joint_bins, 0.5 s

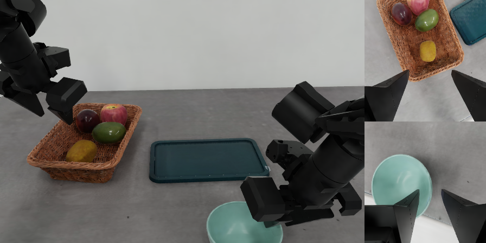R joints 38 64 35 -38 -4 26, 180 -149 62, 25 29 -92, 25 -94 -22, 37. L joints -4 99 88 -61 8 24, 381 250 162, 28 -16 -95, -50 -86 0, 73. Camera -210 29 458, 88 -5 -47, -5 -100 0

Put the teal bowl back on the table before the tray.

107 96 173 50 120 109 109 128 128 128 128 128 128 216
